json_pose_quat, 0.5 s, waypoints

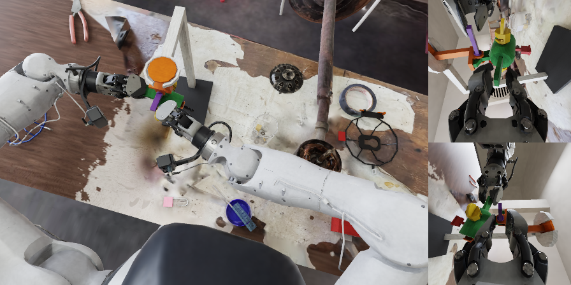R 409 195 265, 35 94 2, 1 -2 100, 19. L 462 279 230, 14 -98 -17, 2 18 -98, 21. Camera 203 4 833, 27 7 -96, 26 -97 0
{"right": {"position": [0.409, 0.195, 0.265], "rotation": [0.120, 0.128, 0.690, 0.703], "gripper": 0.019}, "left": {"position": [0.462, 0.279, 0.230], "rotation": [0.059, -0.037, 0.764, -0.641], "gripper": 0.021}}

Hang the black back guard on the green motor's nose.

{"right": {"position": [0.404, 0.178, 0.265], "rotation": [0.122, 0.127, 0.691, 0.702]}, "left": {"position": [0.460, 0.300, 0.233], "rotation": [0.061, -0.043, 0.764, -0.641]}}
